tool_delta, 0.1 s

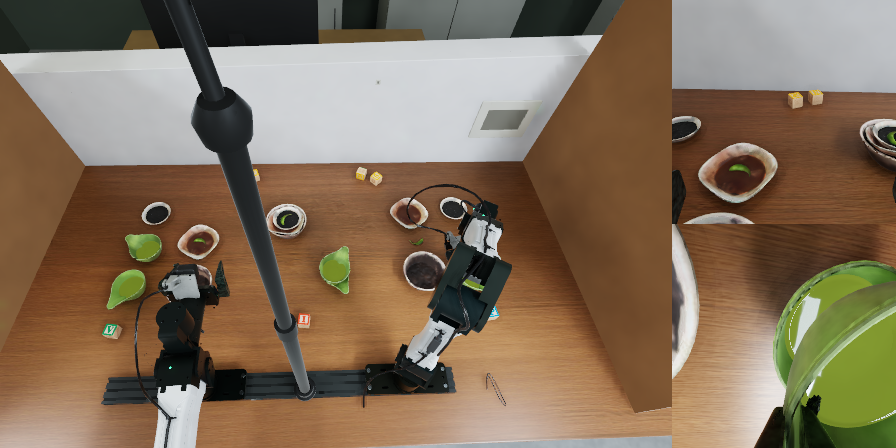R 377 906 454, 21 98 4, 95 -21 22, 6. L -319 804 406, -6 8 99, 100 -2 7, 101. Camera 995, 2 83 56, 100 -2 0

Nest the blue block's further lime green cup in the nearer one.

R499501498499501500494 L500500500500500500500
